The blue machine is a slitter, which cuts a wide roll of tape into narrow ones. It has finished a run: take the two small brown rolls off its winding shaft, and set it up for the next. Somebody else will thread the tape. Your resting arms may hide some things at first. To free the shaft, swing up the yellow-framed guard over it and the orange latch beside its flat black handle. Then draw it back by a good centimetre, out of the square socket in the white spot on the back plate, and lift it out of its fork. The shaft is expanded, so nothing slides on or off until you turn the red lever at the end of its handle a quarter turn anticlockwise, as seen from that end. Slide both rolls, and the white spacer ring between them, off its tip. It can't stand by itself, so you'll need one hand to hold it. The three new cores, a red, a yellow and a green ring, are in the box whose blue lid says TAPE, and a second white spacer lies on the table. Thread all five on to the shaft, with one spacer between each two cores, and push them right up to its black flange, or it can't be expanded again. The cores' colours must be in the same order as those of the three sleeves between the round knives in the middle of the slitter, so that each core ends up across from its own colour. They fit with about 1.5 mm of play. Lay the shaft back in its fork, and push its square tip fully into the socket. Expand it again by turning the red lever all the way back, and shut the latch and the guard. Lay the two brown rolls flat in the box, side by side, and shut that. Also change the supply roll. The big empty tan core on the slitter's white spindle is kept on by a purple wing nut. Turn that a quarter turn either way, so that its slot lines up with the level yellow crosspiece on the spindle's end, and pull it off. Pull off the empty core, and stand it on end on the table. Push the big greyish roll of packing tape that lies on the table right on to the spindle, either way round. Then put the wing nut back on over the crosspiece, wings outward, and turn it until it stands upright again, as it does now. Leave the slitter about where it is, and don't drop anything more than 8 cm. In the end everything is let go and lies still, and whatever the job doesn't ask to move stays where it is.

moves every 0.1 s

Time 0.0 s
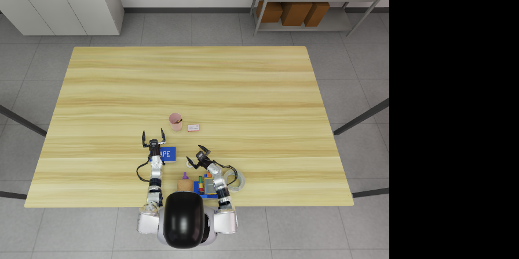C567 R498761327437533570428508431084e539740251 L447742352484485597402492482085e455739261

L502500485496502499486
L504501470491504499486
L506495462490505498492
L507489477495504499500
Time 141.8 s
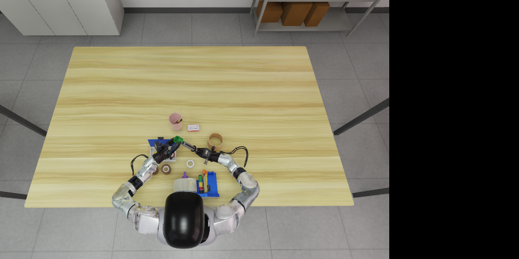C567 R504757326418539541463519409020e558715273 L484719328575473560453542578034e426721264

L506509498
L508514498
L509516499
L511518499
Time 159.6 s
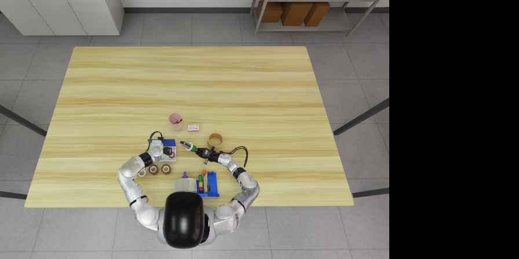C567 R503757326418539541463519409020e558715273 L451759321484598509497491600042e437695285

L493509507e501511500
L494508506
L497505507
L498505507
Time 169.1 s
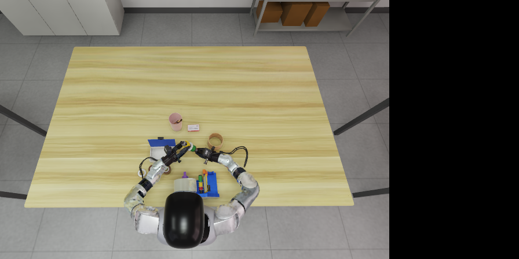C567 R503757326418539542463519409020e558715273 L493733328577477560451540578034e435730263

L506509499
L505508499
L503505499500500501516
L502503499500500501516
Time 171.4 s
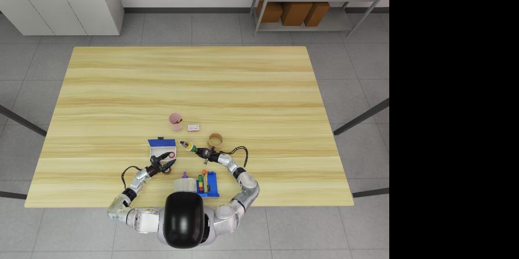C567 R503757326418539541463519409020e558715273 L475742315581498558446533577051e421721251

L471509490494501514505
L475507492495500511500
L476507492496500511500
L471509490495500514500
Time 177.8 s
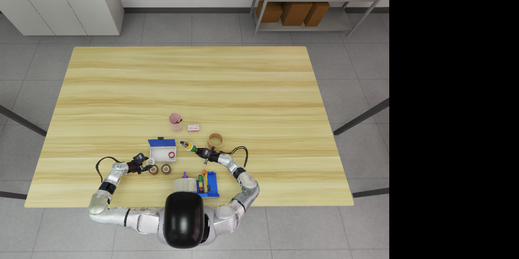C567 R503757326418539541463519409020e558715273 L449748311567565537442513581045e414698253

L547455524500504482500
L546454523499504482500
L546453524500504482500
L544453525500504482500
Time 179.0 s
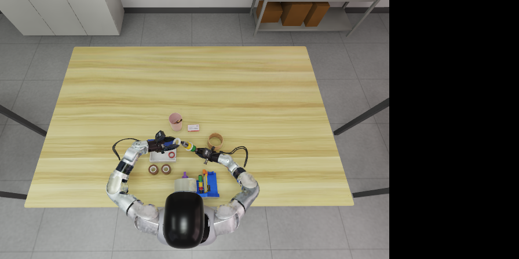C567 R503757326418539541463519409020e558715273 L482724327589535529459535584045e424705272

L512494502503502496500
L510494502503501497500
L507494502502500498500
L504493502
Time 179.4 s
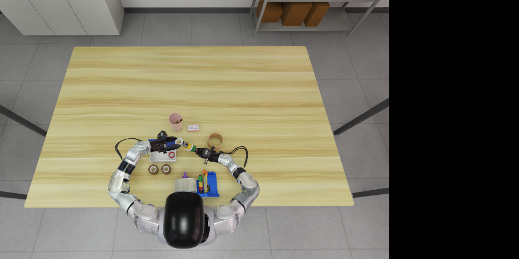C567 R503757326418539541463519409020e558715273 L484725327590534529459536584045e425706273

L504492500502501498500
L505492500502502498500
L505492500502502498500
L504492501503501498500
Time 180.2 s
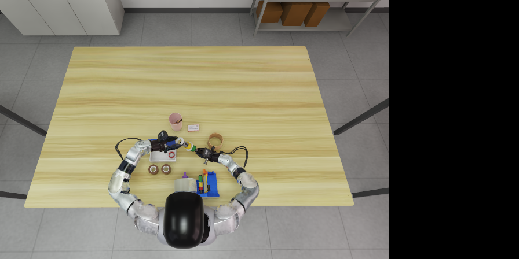C567 R503757326418539541463519409020e558715273 L485723327590532529461535585045e425706273

hold
hold
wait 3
L503505500500500498500
L507510499501499497500
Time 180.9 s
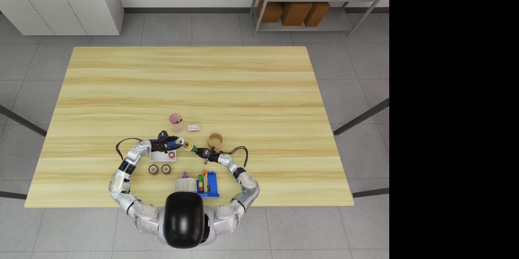C567 R503757326418539541463519409020e558715273 L486724327591530529461535585045e425707273

L510514499502499497500
L510514499
L507510500
L505511500
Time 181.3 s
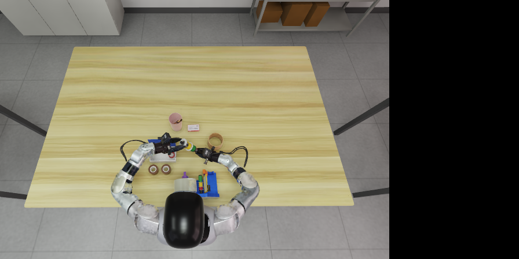C567 R504757326418539541463519409020e558715273 L489727327592526530462535585045e427710273

L505511499
L506512498
L506511498
L505511499
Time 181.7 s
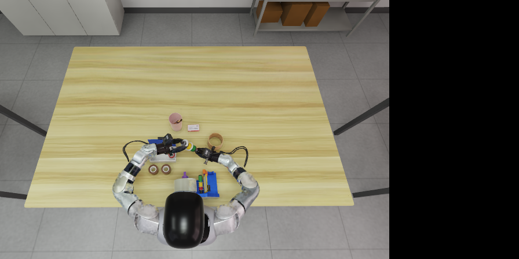C567 R504757326418539542463519409020e558715273 L491730327591527530461535585045e427712273

L505511499
L504509499
L502507499499500502515
L501505499500500502515
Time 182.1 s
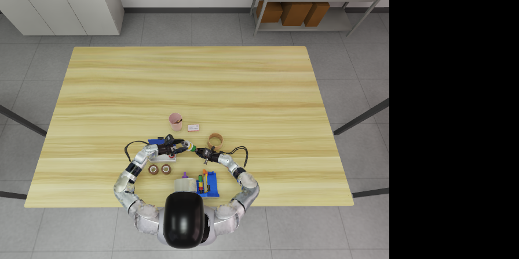C567 R503757326418539541463519409020e558715273 L492731327591527531461535585053e428713273

L501504499500500502510
L501504498
L501504498
L500503499
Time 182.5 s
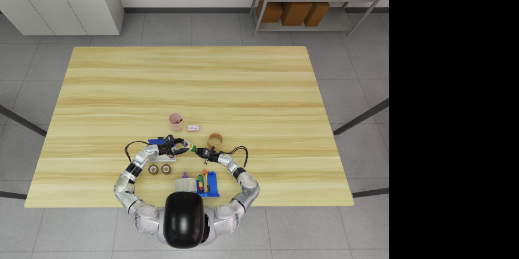C567 R503757326418539541463519409020e558715273 L492732327591528531461534585059e428713273

L500502499
hold
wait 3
L486496496
L472492491
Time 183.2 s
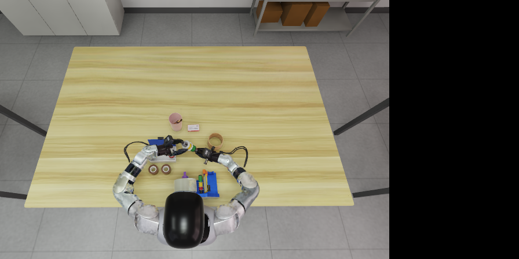C567 R503757326418539541463519409020e558715273 L489733326590530531460534585059e427712272

L474490491
L478492492501502501500
L475498493501504505500
L474509496501505512500
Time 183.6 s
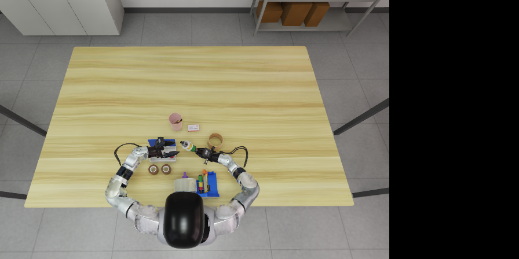C567 R503757326418539541463519409020e558715273 L479732322590534528461532586059e422708268

L479519500502506517500
L483524502502507520494
L482526502502506522494
L483527502501506522494
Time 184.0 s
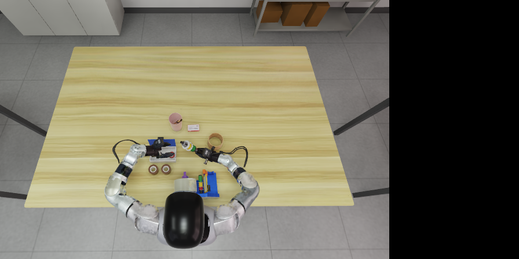C567 R503757326418539541463519409020e558715273 L474739322582553522463520591053e423706270

L483527501501507522500
L482527502501507522495
L482527502501507522500
L482527502501506522495
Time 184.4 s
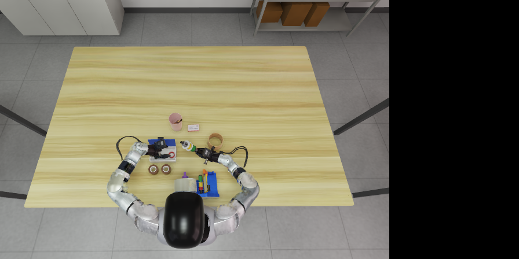C567 R503757326418539541463519409020e558715273 L469749322567572515468510594047e425705273

L481527502502506522500
L483526503502506522500
L486523504502506521500
L490515504501504515500
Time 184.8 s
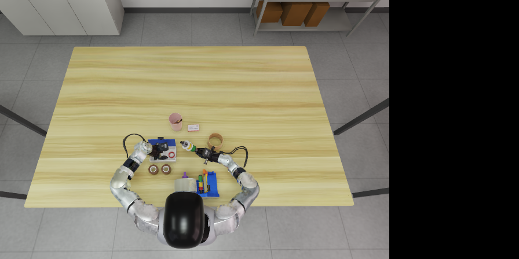C567 R503757326418539541463519409020e558715273 L465757322550586511475502597045e428705276

L495512504501501508495
L500511505501500503495
L502510506
L501509504
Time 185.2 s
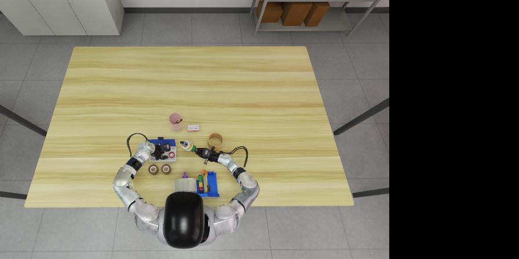C567 R503757326418539541463519409020e558715273 L466761323546588511476500597041e430706278

L500508504
L501508503
L501508504
L500508503
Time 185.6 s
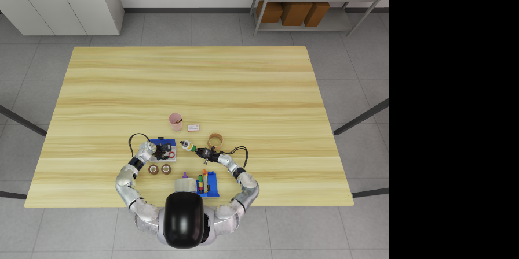C567 R503757326418539541463519409020e558715273 L467764324546588511476500597041e431708279

L499505503
L498503502
L498501502
hold
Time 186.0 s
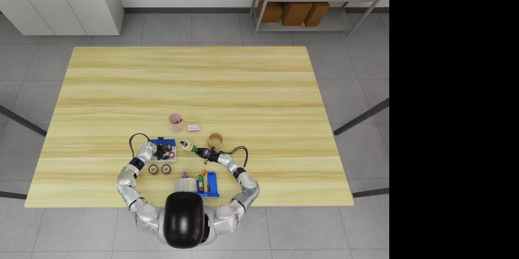C567 R503757326418539541463519409020e558715273 L467765324546588511476500597041e432708279

hold
hold
hold
hold
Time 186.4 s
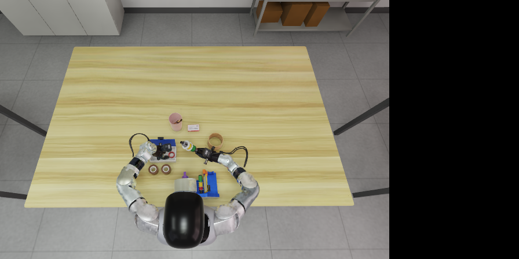C567 R503757326418539541463519409020e558715273 L466765324546588511476500597041e432709279

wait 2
L504506502
L508513503
L508516503
L504516502
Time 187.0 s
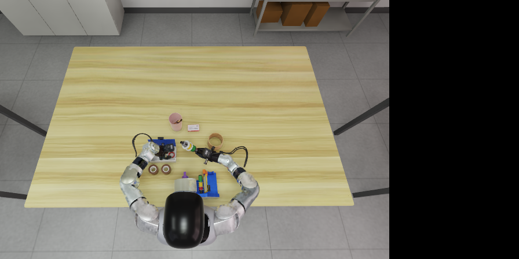C567 R503757326418539541463519409020e558715273 L469769325546588511476500597041e435711280

L503515501
L504515501
L502511501500499501494
L499506500500499501494
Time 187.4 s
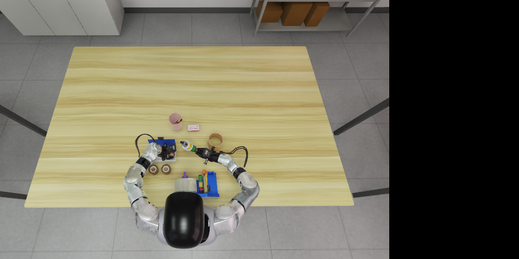C567 R503757326418539541463519409020e558715273 L471773326546588512476499597037e438713281

L498503499499499500488
L499502498499500500488
L498502498499500500488
L499502498499500500494
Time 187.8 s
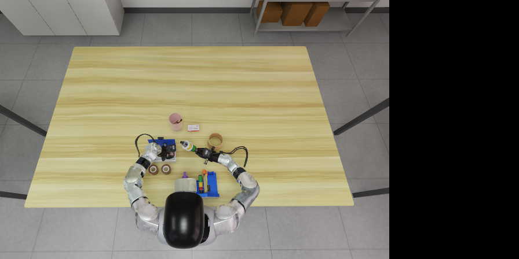C567 R503757326418539541463519409020e558715273 L471773326546588512476499597034e438713281

L499502498499500500494
L495487497499500500494
L492471495500500500504
L497457495499499496500
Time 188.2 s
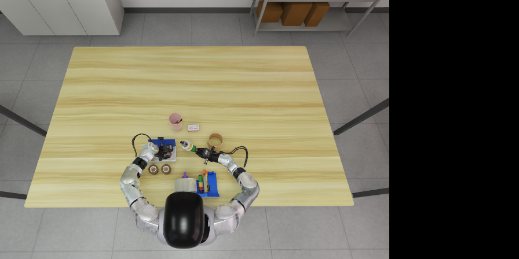C567 R503757326418539541463519409020e558715273 L467768325544589512474499597034e434710280

L507450497499498491500
L515447500497496484500
L519445502496494480500
L521443503495492477500
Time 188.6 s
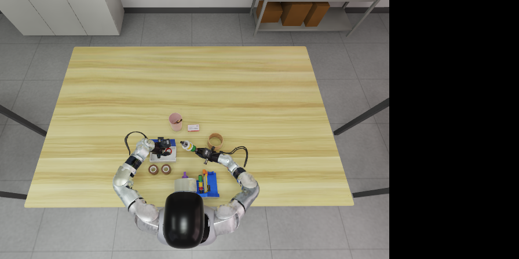C567 R503757326418539541463519409020e558715273 L470751325557582512469508595034e430704278

L520442504496491477500
L520441503496492476500
L520441503496492476500
L519441504496492476500
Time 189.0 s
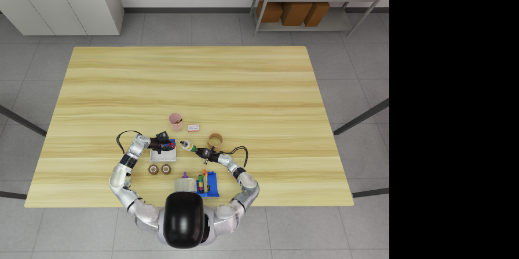C567 R503757326418539541463519409020e558715273 L476733326574565515462523590034e428700278

L519440504496492477500
L517459503497494483500
L513479501499497490500e503505502
L512491500500499494500e503508502
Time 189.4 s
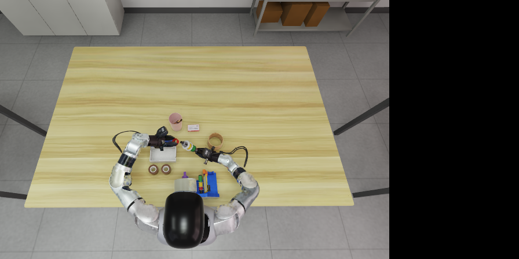C567 R503757326418539541463519409020e558715273 L481723327583553517461534586034e429699278

L510495500501500496500
L509494502502499497500
L510496501501499497500
L509495500501500497500
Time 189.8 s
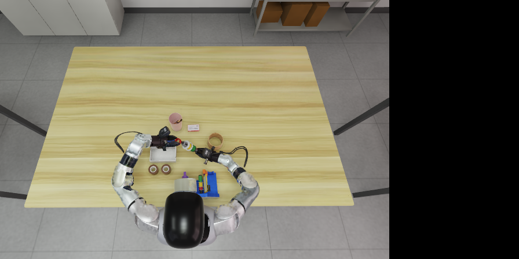C567 R503757326418539541463519409020e558715273 L483723328584551519460534585034e429701279

L506495499501500497500
L504495499
L503494499
L503493499
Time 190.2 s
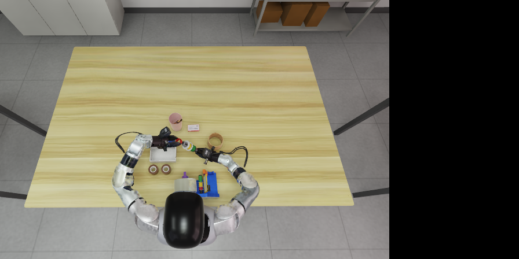C567 R503757326418539541463519409020e558715273 L484723327584551520460534585034e430702279

L502494499
L502494499
L501496500
L501497500
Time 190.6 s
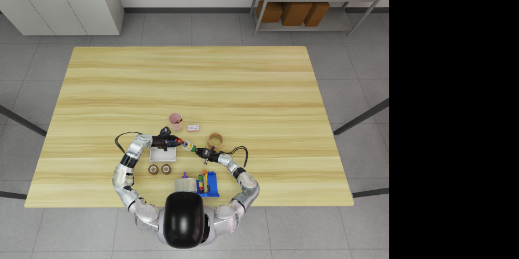C567 R503757326418539541463519409020e558715273 L484722327585550519460534585034e429702279

hold
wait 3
L503502501501500498500
L507505502501499496500
L510509501501499497500
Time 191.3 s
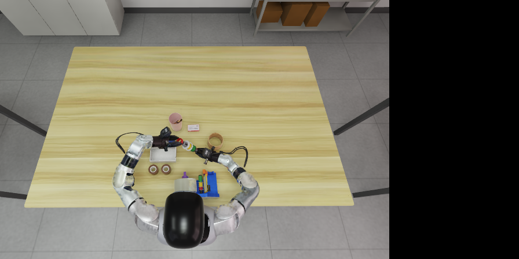C567 R503757326418539541463519409020e558715273 L486723328586547520461535585034e430703279

L511511500
L507508499
L506508499
L506509499
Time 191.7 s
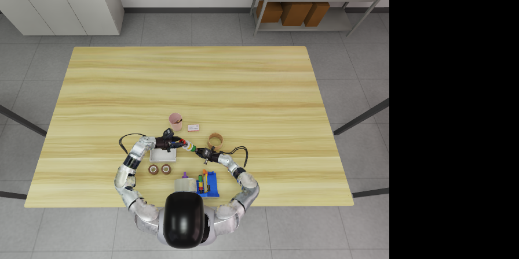C567 R503757326418539541463519409020e558715273 L488726327586546521461534585034e430705279

L506510499
L504507499
L504507499
L505508499
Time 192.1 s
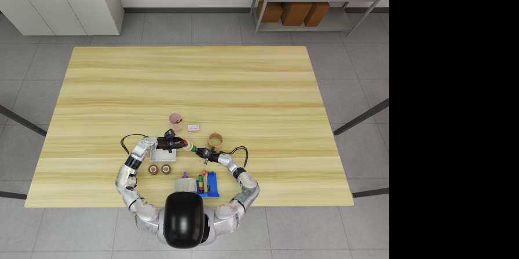C567 R503757326418539541463519409020e558715273 L490728327586546521461535585034e431707279

L506510499
L506510499
L504507499500501501516
L502504499500501501516
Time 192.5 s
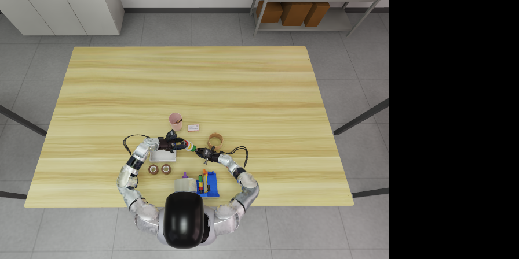C567 R504757326418539541463519409020e558715273 L491729327587545521462535585043e432708279

L500504499500500501511
L500503500
L500503500
hold
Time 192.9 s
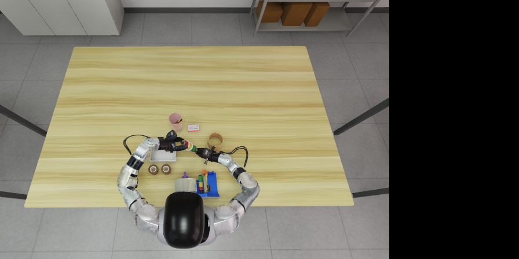C567 R504757326418539541463519409020e558715273 L491730327587546521461535585049e432708279

hold
hold
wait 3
L487494497
L474487494
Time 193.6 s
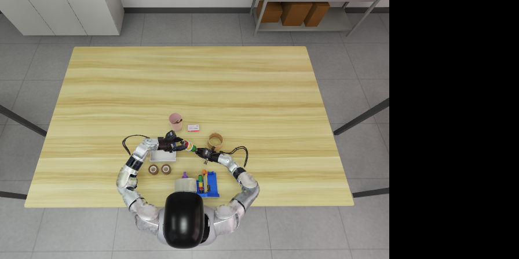C567 R503757326418539541463519409020e558715273 L488729327586547521460534585049e430708278

L476486493
L476492489500499501500
L472498485500498503500
L472499485500497504500
